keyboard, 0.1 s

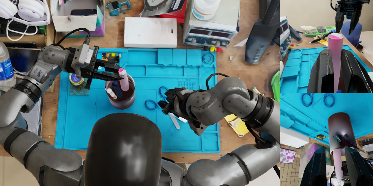R 59 805 199, -45 84 32, -64 -5 -76, 25. L -48 797 260, 97 -1 -23, -23 -2 -97, 13. Camera 955, 0 97 26, 100 0 0

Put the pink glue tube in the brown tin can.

L> d1 f3 x4
